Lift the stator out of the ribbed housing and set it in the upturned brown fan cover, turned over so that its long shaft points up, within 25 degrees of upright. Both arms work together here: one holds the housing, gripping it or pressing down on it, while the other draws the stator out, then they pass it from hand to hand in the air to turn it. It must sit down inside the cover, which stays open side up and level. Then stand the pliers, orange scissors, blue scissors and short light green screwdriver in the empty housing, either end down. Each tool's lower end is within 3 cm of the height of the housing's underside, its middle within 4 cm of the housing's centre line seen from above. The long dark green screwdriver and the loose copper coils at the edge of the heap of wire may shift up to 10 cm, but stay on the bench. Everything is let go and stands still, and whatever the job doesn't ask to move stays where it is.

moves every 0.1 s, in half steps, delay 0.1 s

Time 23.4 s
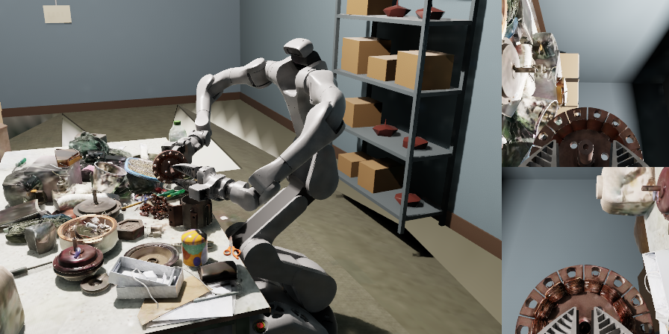C520 R425652658479499402502600499010e459619821 L433652643421500561500400500042e551589608 E500533

L479498527
L487498516
L495496506499500502460
L496496503499500502460
L497496501499500502478
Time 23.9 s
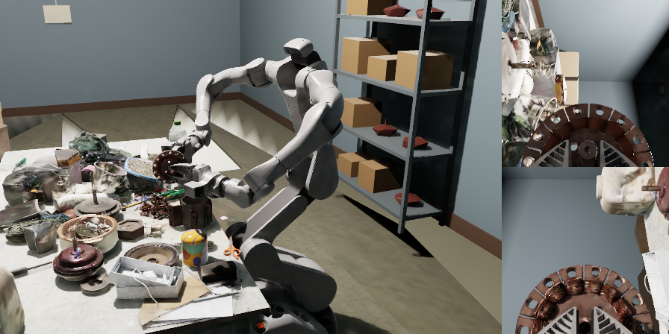C520 R425652658479499402502600499010e459619821 L430652646421500561500400500018e550590608 E500533

L498500499497500501486
L498500499497500501486
L498498499498500499486
hold
hold
hold
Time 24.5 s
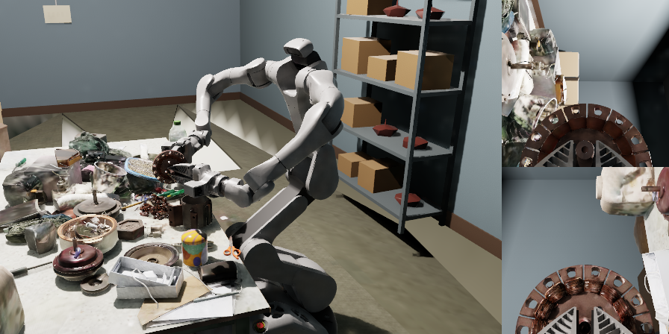C520 R425653658479500402502600499010e459619821 L430652647421500561500400500015e550589608 E500533

hold
R500500500499498502525
R500500500499498502525
R500502500500500500519
R499510502 L499492502
R499510502 L499492502
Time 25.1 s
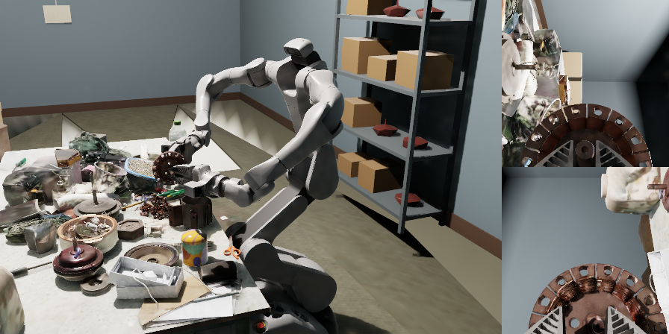C520 R425651658480498402501600497033e459619821 L430653646421502561499400502015e550589608 E500533

R499510502 L499494502
R497510501 L499494502
R496508503 L500496500
R497506501
R498506517
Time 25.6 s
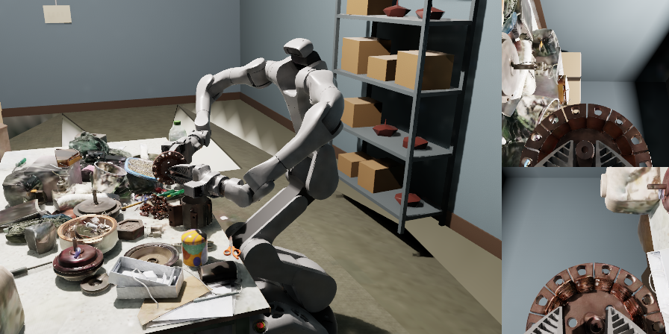C520 R425651657480498402501600498033e460618822 L430652646421501561500400501015e550589608 E500533

R497504532
R497500553502498501500 L498508490492500498490
R497500566504494502500 L497518480482500495490
R482514556519482507500 L493536462467500490490
R469528542534470513500 L487542448457498487490
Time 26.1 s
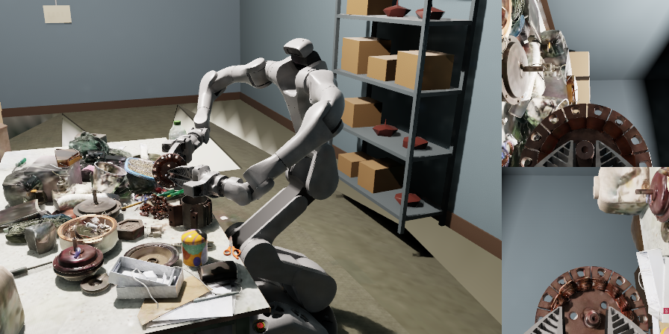C520 R425654668483503401501600503033e463615827 L430656645422509562497401509015e550587608 E500533

R455532538544462519500 L484540440453498487490
R455536538547460522500 L483534442453498487490
R460540542548462525494 L484534444453500487490
R468546549550462526494 L483532446452500488490
R474550559550466529494 L481532445452500488490
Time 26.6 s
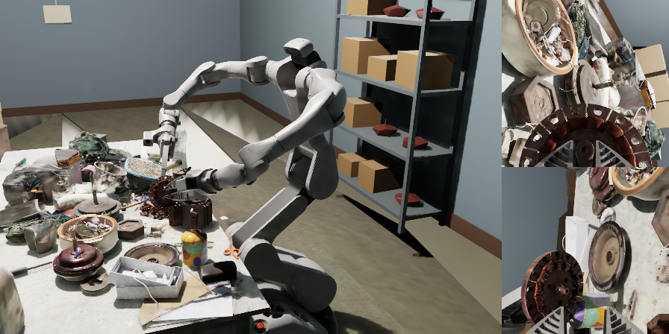C520 R417669680511543410479589540029e455606822 L428668632426543551483414548015e552579608 E500533

R478552568551470531500 L482530448452500488490
R487556581553476532495 L482530448452498488490e499482502
R493560591555478533500e488482485 L481530450452500488490e494486503
R499560597556478531500e490488485 L481532450452500488490
R506570605556480527500 L484536449450500487490
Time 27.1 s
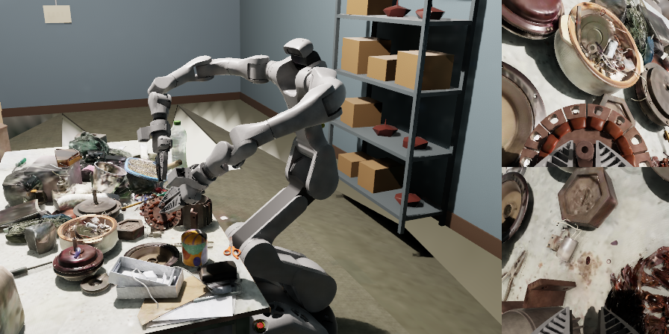C520 R412685702510583445447551568021e448598812 L425679620433569527474444579015e551573609 E500533

R502562600556478527500 L481528450452500488490
R498550589557474525500 L482528448452500488490
R498534560544478516500 L482530448451500490490
R497520537530482511500 L482530448449500489490
R495508518515490506500 L486522459460500490490
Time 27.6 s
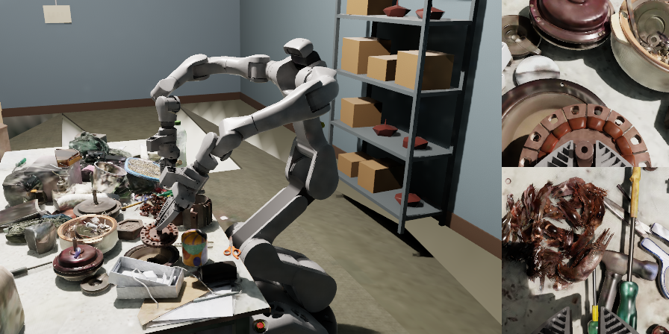C520 R411701726497599490428505569021e444596804 L423689608443582496470484594015e542571611 E500533

L488516471471502494490e470514509
R498496499 L491506477483500498490e489514503
R501496498 L499502481491498500490
R501496498 L499498484
L493492483
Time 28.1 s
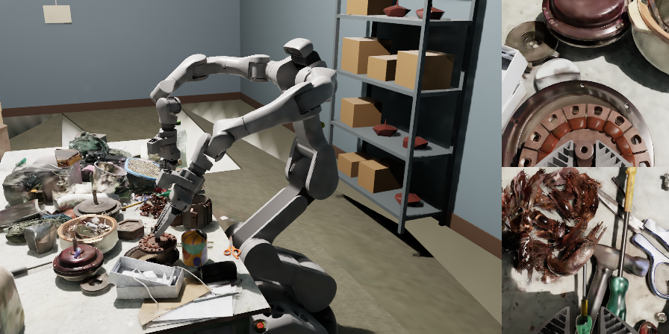C520 R411701727496600494426501567021e443595801 L422693606447583484471500596015e536573613 E500533

L494490481
L494490481
L493490487
L495494493
L497496494
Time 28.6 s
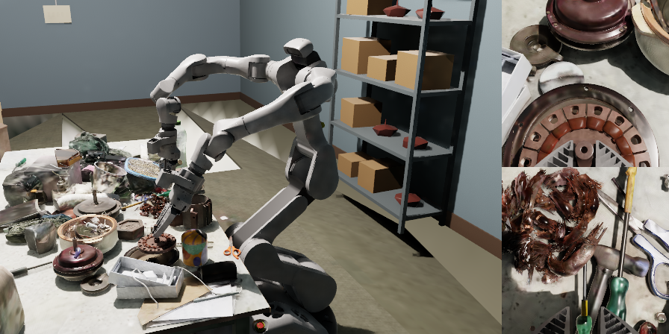C520 R411701727496600494426501567021e443595801 L422693604446583482471501596015e536573613 E500533

L498496495
hold
hold
R498512499 L493506496
R499522497 L488516494
R494542499 L479530493
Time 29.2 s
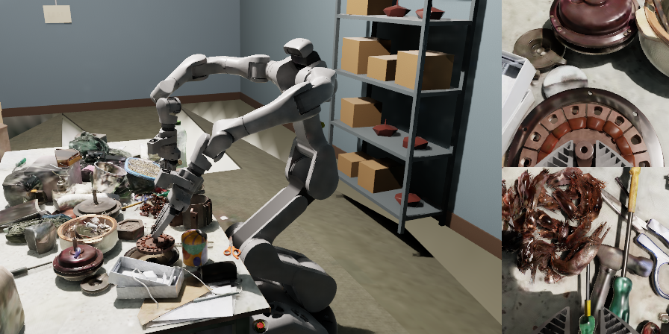C520 R411703727497600494426502567021e443596801 L420693602446582481470502595015e535574613 E500533

R491554495 L474540493
R493548496 L482534495
R496534498 L493530501
R494520499 L498520504
R494514499 L501514503
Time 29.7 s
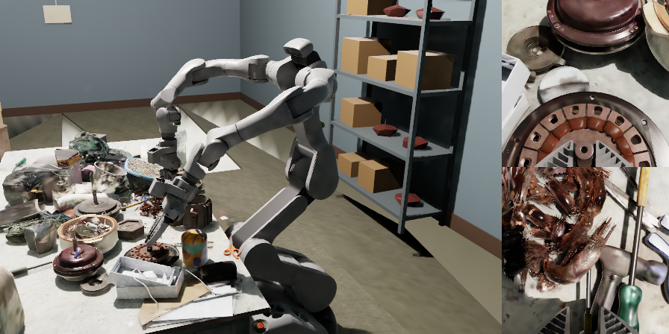C520 R411711726497600494426502567021e443600799 L416699601446582481470502595015e530577615 E500533

R494508499 L501508503
R494504499 L502506501
R494502499499498502479 L501504503503500499530
R493502501499498502479 L502504501503500499530
L505506503501500498524
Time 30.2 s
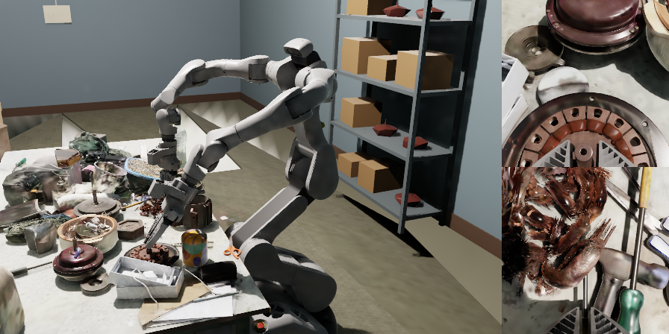C520 R410712726496600493425502566005e443601799 L415699600445582482470501595040e529578616 E500533

L511512506
L509510505
L508508502
L507506504
L505506503
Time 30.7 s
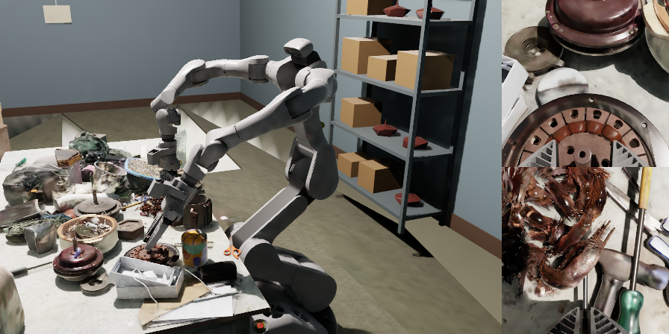C520 R410713726496600493425502566005e443601799 L415700601446582482470502595043e529578616 E500533

L504504502
hold
hold
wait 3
R500496500505504496496 L506488501
R502490501509506491496 L510474503
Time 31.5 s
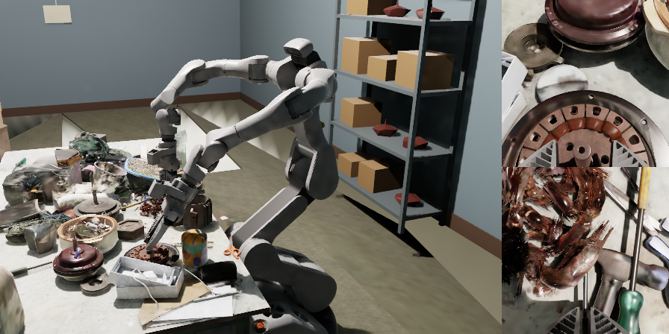C520 R410713726497600494426502567005e442600798 L416700601446582482470502595043e530577615 E500533

R510482507512512490496 L514450503
R513472509511516492496 L520436506
R512450502498510499496 L534442527498506490500
R510430494487504507496 L547454549498514478500
R521424452470496514496e519460580 L548492577500522466494
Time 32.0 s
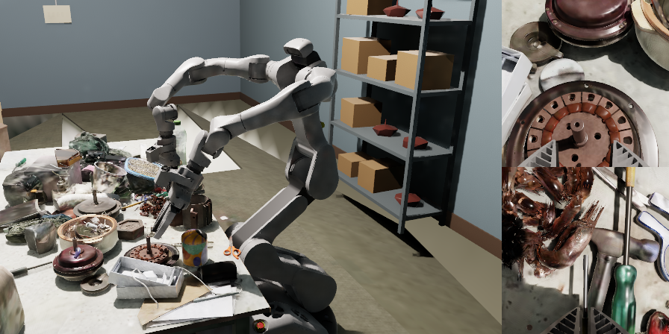C520 R413707729501600500431501573005e442598797 L424691606451586483473503596043e533571615 E500533

R525424409457488518496e526474579 L546528594500526457494e426490542
R529418389452484527496 L542556597504526453495e397512563
R530418387454486532496 L544576597511524449500
R541416388455486539496 L533560574510518460500
R545416393453488546496 L524542553508512472500
